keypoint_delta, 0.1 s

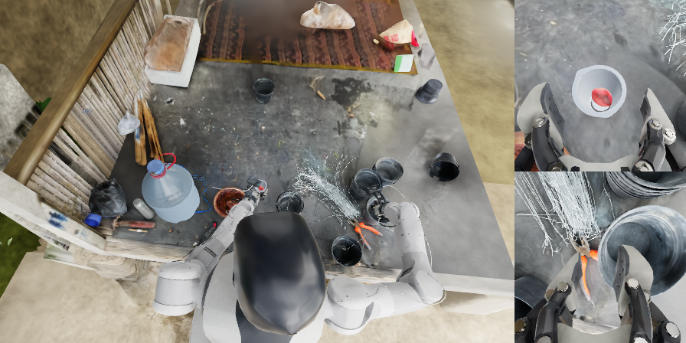R 602 1239 463, -8 89 45, 96 -6 29, 35. L 43 1315 607, 40 40 83, 90 -1 -43, 90. Camera 1415, 2 88 47, 100 -2 0

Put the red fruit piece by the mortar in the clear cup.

R500500500504500501496500499 L498494496505500499497499503
